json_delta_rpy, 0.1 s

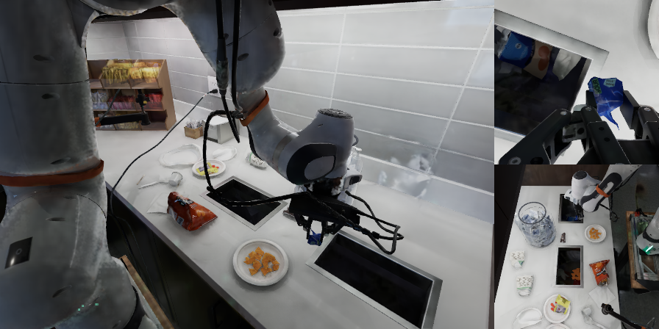R 473 -132 78, 2 0 -100, -39 92 -1, 31. Camera 16 -346 574, 60 62 -50, 72 -70 -1

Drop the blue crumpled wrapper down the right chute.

{"arm": {"position": {"x": 2.7, "y": -7.1, "z": 0.2}, "rotation": {"roll": -0.1, "pitch": 0.0, "yaw": -0.5}, "grip": 0.01}}
